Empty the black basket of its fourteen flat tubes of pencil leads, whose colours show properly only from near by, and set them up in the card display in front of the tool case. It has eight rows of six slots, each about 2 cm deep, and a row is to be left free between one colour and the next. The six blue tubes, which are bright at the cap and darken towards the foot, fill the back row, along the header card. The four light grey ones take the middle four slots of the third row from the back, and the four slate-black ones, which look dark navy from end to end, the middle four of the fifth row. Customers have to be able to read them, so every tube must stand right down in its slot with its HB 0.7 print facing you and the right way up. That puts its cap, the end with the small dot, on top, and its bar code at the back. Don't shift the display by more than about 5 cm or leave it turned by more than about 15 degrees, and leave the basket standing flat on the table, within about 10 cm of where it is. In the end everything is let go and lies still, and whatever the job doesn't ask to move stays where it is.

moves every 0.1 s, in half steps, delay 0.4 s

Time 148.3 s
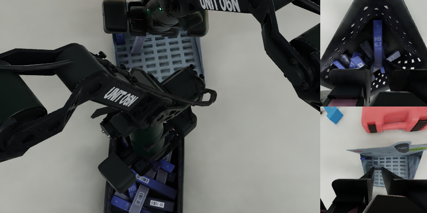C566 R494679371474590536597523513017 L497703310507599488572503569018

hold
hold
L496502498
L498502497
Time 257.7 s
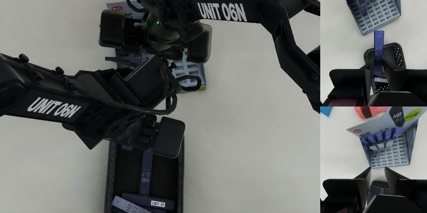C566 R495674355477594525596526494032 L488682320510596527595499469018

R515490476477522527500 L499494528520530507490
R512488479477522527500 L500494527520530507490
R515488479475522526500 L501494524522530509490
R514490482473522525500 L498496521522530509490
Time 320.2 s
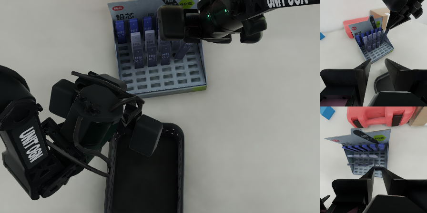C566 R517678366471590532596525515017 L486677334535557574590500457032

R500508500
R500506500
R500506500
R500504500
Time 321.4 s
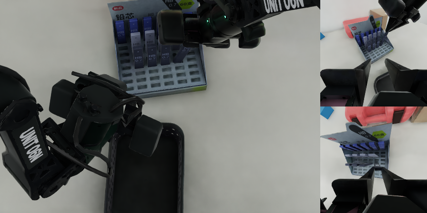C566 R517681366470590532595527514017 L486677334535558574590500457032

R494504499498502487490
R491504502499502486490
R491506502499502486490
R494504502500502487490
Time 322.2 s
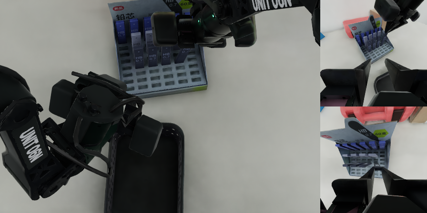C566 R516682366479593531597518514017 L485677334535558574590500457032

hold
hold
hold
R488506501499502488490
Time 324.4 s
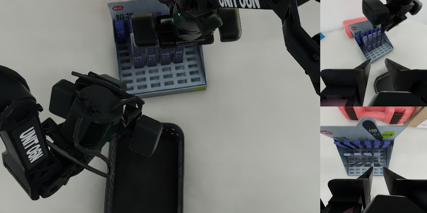C566 R512678365495595530599501513025 L486677334535558574590500457032

R516480491
R511486494
R508490494
R505496496
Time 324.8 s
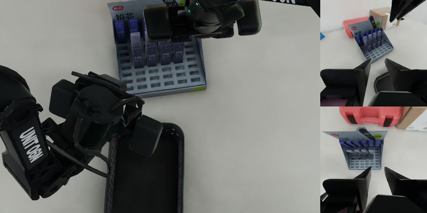C566 R518668361495595531599501512032 L486677334535558574590500457032

hold
hold
hold
hold
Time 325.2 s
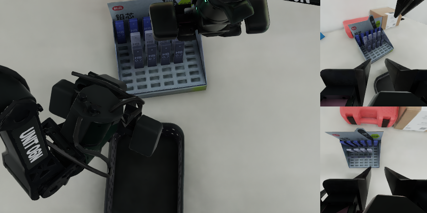C566 R520665360495595531599501512032 L485677334535558574590500457032

hold
hold
hold
hold
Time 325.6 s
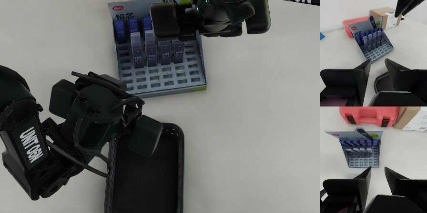C566 R520665360495595531599501512032 L485677334535558574590500457032

hold
hold
hold
hold
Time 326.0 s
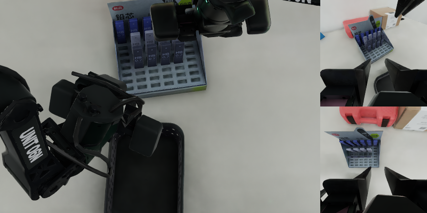C566 R520665360495595530599501512032 L485677334535558574590500457032

hold
hold
hold
hold
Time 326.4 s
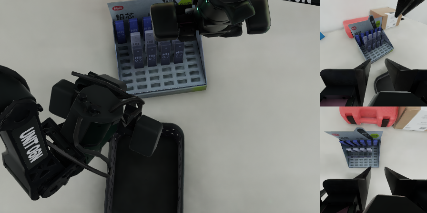C566 R520665360495595530599501512032 L485677334535558574590500457032

hold
hold
hold
hold
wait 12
done
